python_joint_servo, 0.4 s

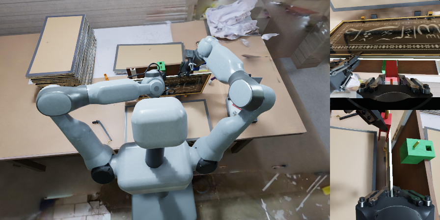R joints -80 -67 38 92 88 2 -61, 503 -162 316, 17 41 -89, 98 1 20, 10. L joints 92 74 -99 -111 -2 0 62, 474 -56 400, 73 -14 -67, 11 99 -9, 28. Camera -193 -37 1215, 47 -3 -88, -9 -100 -1
right.servo_j([-1.395, -1.169, 0.670, 1.601, 1.540, 0.027, -1.069])
right.gripper.move(0.010)
left.servo_j([1.603, 1.286, -1.729, -1.939, -0.030, -0.006, 1.088])
left.gripper.move(0.028)

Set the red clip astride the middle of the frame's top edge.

right.gripper.move(0.000)
left.servo_j([1.600, 1.430, -1.720, -1.923, 0.010, 0.147, 1.168])
left.gripper.move(0.000)
